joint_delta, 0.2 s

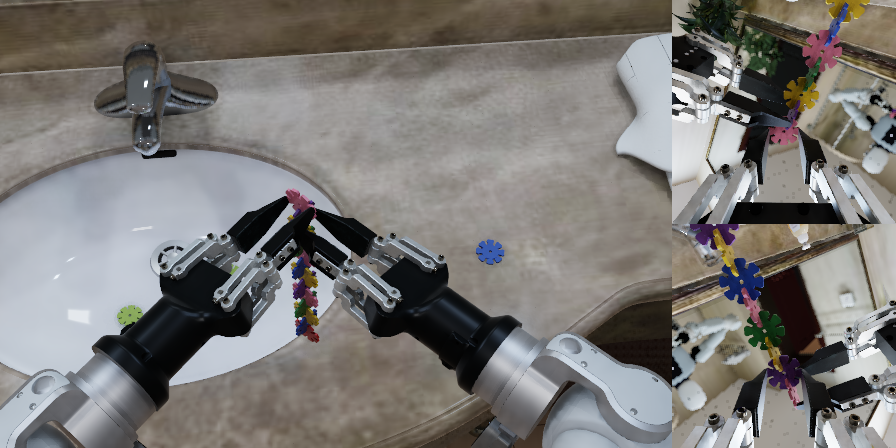R joints -17 25 -47 117 -101 -21 -1, 502 -47 279, 70 71 1, -66 65 38, 31. L joints 7 -33 57 -119 104 21 16, 502 -31 301, 71 -70 1, 65 65 -38, 31. Camera 82 -33 963, 52 -4 -85, -8 -100 0

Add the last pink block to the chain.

R501500504502500495502487 L502502503502498493501487
